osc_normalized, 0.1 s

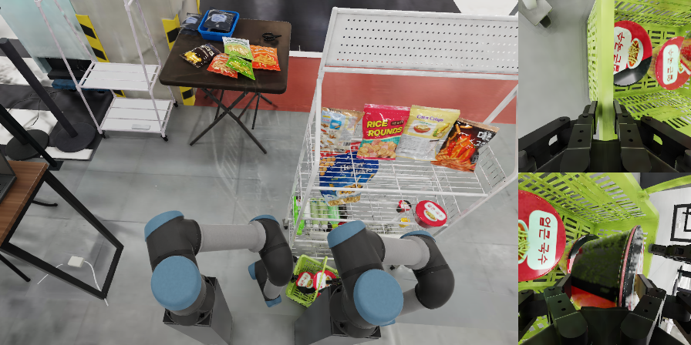R 242 -356 202, 8 79 -60, 6 60 80, 68. L 256 -134 188, -15 -35 -93, -36 -85 38, 17. Camera -165 48 1849, 56 2 -83, 6 -100 2

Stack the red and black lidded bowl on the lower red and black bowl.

[-0.029, 0.059, -0.040, 0.004, 0.001, 0.025, 0.33, 0.000, 0.000, 0.000, 0.000, 0.000, 0.000, 1.00]
